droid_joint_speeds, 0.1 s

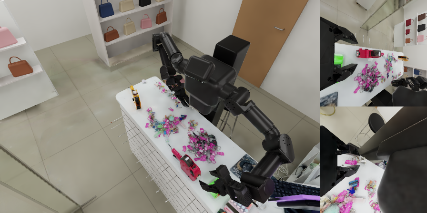R joints 115 -64 -32 -158 31 5 39, -65 -137 40, -25 55 -80, 92 40 -1, 38. L joints -1 68 3 -95 23 0 -92, 361 342 137, -6 -70 -71, -100 8 0, 79. Camera 808 438 1177, -46 -47 -75, -73 69 0

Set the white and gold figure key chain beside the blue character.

[-0.16, -0.06, -0.24, 0.04, -0.34, -0.05, 0.22, 1.00, 0.00, 0.00, 0.00, 0.00, 0.00, 0.00, 0.00, 0.22]
